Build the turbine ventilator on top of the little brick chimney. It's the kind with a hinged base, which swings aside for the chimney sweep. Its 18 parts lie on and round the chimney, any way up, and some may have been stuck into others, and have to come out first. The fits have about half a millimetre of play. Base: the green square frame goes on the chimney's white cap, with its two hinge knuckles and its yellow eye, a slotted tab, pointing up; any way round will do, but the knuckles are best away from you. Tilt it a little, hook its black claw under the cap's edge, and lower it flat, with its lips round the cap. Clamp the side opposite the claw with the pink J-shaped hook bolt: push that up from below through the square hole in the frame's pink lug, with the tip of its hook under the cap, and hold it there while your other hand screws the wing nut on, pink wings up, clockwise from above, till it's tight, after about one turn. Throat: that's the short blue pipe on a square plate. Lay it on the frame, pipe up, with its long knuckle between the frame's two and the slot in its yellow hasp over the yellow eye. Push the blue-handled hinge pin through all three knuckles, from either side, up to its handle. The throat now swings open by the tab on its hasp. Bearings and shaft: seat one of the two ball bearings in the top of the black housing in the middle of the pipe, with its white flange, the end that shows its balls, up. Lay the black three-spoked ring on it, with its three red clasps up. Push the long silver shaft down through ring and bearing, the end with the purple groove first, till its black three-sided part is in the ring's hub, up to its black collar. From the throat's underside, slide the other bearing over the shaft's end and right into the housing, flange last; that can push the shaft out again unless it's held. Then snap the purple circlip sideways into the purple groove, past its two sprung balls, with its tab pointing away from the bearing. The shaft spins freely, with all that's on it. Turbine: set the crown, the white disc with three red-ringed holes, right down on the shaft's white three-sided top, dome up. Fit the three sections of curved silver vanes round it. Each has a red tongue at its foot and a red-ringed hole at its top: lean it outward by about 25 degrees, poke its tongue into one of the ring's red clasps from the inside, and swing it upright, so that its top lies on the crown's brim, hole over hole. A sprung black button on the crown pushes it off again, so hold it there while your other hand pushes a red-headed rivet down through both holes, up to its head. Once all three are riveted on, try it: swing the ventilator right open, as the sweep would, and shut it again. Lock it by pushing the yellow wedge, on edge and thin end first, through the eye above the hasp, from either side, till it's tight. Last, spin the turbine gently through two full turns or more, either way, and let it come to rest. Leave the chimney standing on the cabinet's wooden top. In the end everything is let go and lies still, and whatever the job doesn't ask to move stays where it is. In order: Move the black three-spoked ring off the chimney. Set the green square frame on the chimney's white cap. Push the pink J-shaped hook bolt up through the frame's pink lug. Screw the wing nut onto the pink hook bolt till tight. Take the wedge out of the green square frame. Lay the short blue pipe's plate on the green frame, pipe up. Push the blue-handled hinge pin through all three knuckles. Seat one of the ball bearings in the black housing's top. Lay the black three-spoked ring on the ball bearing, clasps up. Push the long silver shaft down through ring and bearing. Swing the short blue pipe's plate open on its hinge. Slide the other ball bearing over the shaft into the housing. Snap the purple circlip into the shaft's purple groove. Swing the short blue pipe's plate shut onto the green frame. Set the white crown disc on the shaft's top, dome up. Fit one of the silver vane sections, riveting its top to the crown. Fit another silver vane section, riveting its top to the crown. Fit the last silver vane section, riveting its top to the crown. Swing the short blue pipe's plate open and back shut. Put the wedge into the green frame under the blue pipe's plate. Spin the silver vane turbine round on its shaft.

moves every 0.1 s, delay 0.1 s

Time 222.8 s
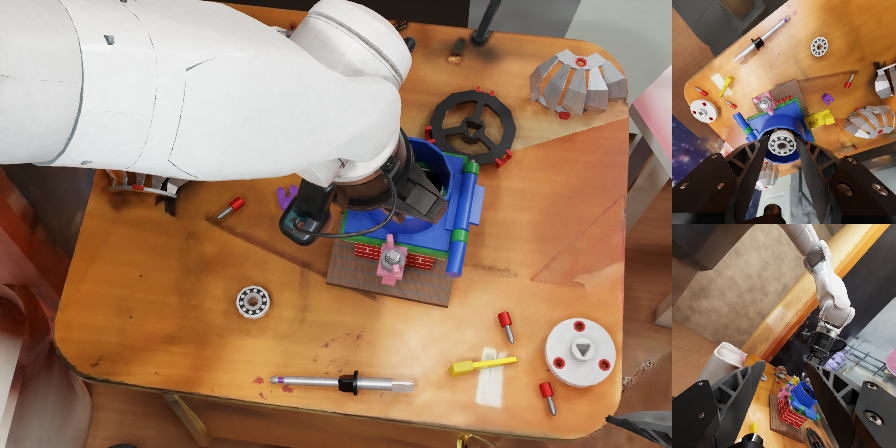C567 R547677280407492536532436570051e621605245 L511690339517597518422502562032e445579297

L506501507500502500490
L506501506
L505501505501501500490
L505500504501502499490
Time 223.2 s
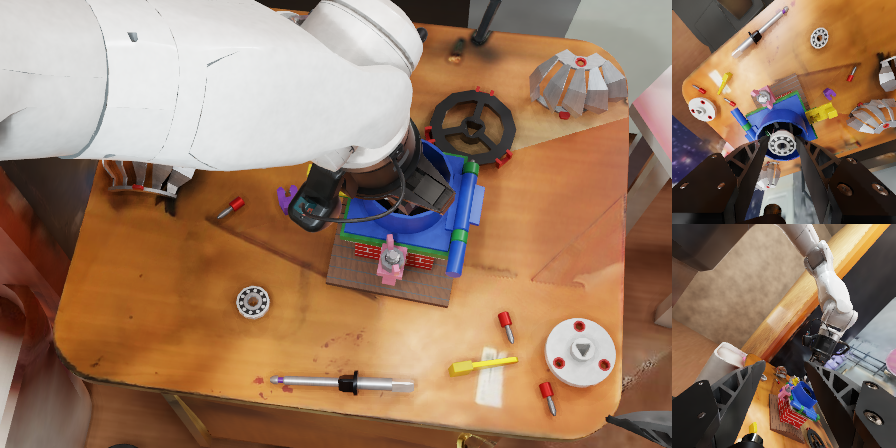C567 R547677280407492536532436570051e621605245 L513691341517597518423502564032e447581297

L505500504
L504501504
L504501503
L504500503500502500490
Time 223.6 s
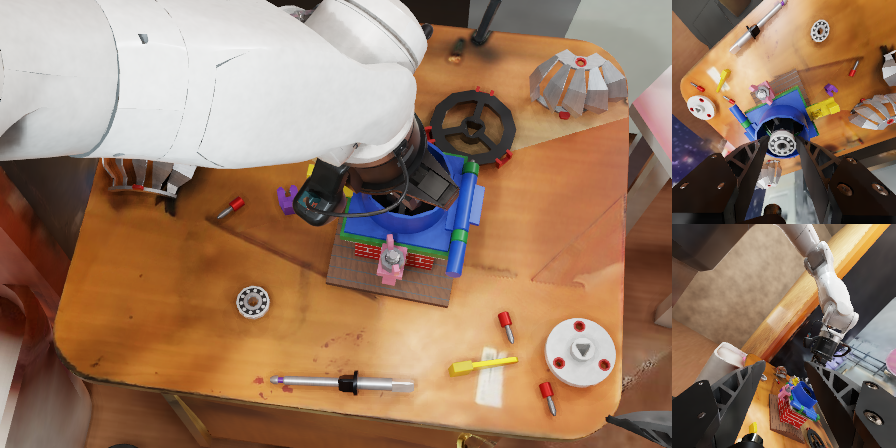C567 R547677280407492536532436570051e621605245 L515692343518597518424502565032e449582297

L504500503
L504500503
L504500503
L504500503
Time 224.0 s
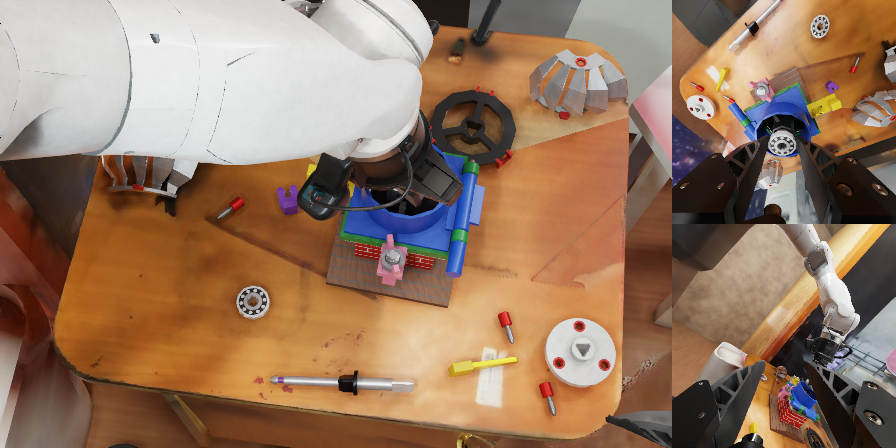C567 R547677280407492536532436570051e621605245 L516692344518597518425502566032e450582298

L504500503500502500490
L504500503
L504501504
L503501502
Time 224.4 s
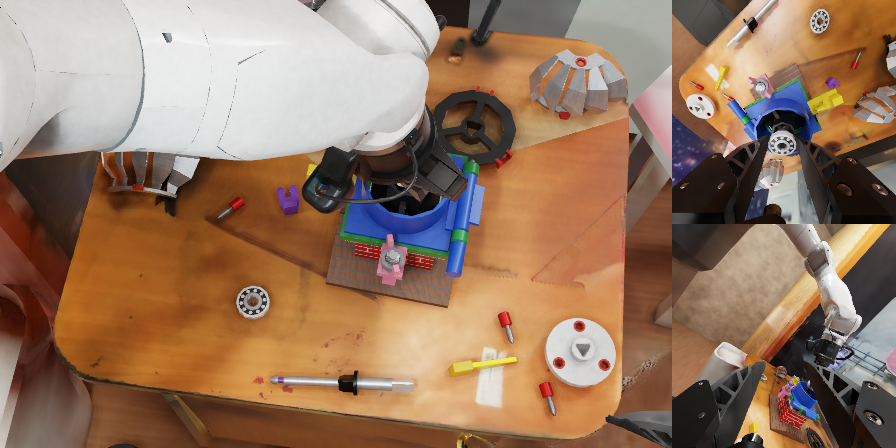C567 R547677280407492536532436570051e621605245 L517693345518597517426502567032e451583298

L502500501
hold
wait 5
L501502500
L501504500
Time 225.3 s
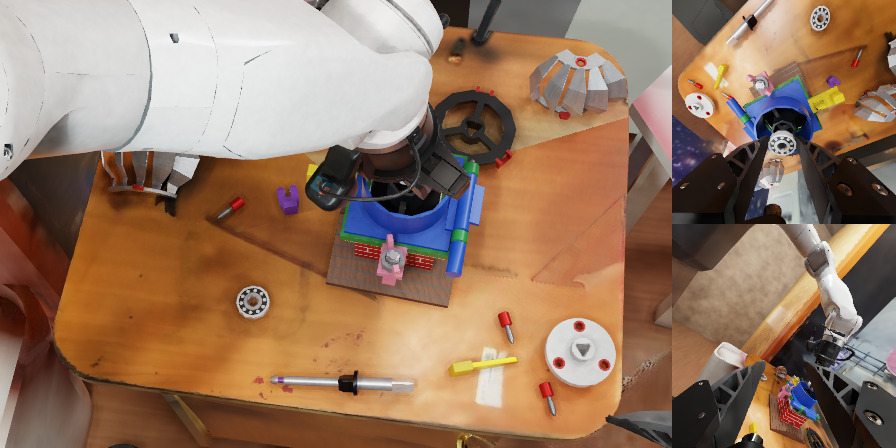C567 R547677280407492536532436570051e621605245 L517693345518597517426502567032e452584298

L500505500
L499505501
L499505501
L499504501
